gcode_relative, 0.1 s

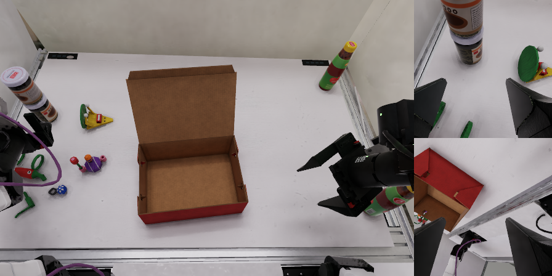R 187 -250 190, 30 23 -93, -78 -51 -37, 81. L 376 446 114, 96 15 -23, 16 -99 4, 84. Camera -1 5 702, 51 -4 -86, -2 -100 4

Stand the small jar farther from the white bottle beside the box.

T1 G91 G1 X-0.8 Y-0.7 Z0.4 A0.2 B0.3 C-1.0 S81.8
T2 G91 G1 X4.6 Y4.5 Z1.2 A0.3 B-1.1 C0.1 S84.1
